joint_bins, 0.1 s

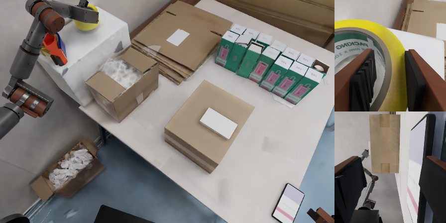R joints -124 44 144 -54 143 108 -12, 348 -686 803, 56 83 1, 1 0 -100, 46. L joints -160 -75 114 -71 -16 85 -22, 804 383 1106, 78 -6 -62, -9 -100 -1, 22. Camera 133 -151 1678, 47 14 -87, 29 -96 1

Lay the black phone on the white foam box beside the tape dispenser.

131 128 123 135 126 131 123 159 128 128 128 128 128 128 128 0
